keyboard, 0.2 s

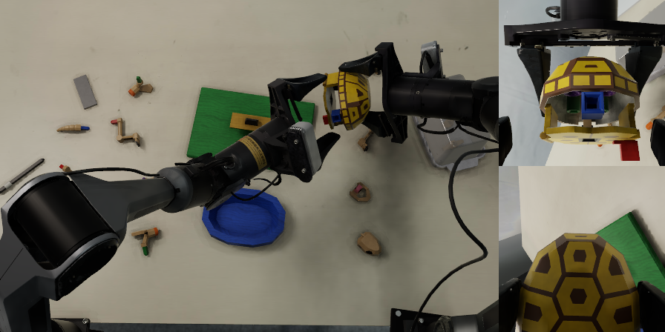R 160 729 381, -72 57 39, 28 75 -60, 84. L 107 704 335, 79 17 59, 27 76 -59, 100. Camera 865, -1 94 33, 100 1 0

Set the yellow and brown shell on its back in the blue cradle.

R> w1 x10
